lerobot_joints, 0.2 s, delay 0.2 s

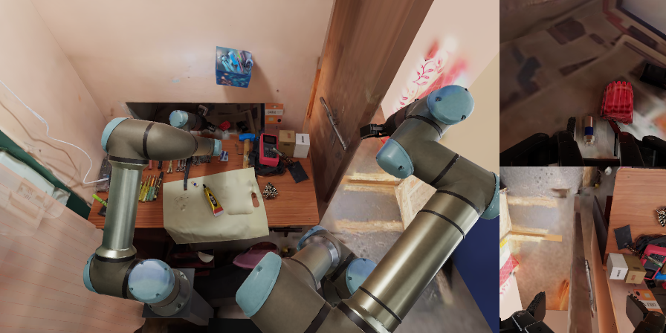R joints 45 -128 112 -96 -71 -41, 371 -366 504, 48 -1 -88, -1 100 -2, 87. L joints 80 -34 87 -182 -104 198, 822 227 39, 55 -35 -76, -54 -84 0, 38. Camera -164 17 1155, 55 1 -84, 0 -100 -1
{"right_j1.pos": 45.3, "right_j2.pos": -127.9, "right_j3.pos": 111.7, "right_j4.pos": -96.2, "right_j5.pos": -71.1, "right_j6.pos": -41.0, "right_grip.pos": 100, "left_j1.pos": 79.6, "left_j2.pos": -34.2, "left_j3.pos": 87.2, "left_j4.pos": -182.0, "left_j5.pos": -104.0, "left_j6.pos": 198.0, "left_grip.pos": 43}

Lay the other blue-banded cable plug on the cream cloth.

{"right_j1.pos": 45.3, "right_j2.pos": -127.9, "right_j3.pos": 111.7, "right_j4.pos": -96.2, "right_j5.pos": -71.1, "right_j6.pos": -41.0, "right_grip.pos": 100, "left_j1.pos": 80.5, "left_j2.pos": -31.0, "left_j3.pos": 81.8, "left_j4.pos": -176.3, "left_j5.pos": -107.9, "left_j6.pos": 204.6, "left_grip.pos": 43}
